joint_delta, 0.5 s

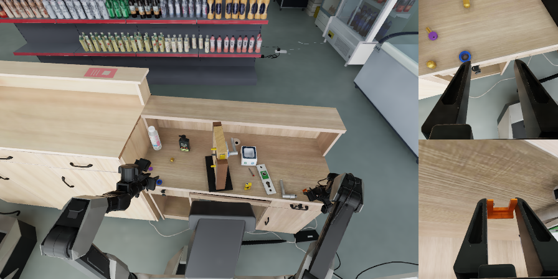R joints -33 141 -79 4 28 127, 406 -519 36, 45 20 -87, -42 91 0, 24. L joints -7 91 -38 -21 -7 9, 368 265 262, 75 -23 -62, -30 -95 -2, 38. Camera -59 5 1013, 65 1 -76, 1 -100 0

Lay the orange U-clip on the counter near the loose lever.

R497503497503499500476 L500500500500500500501
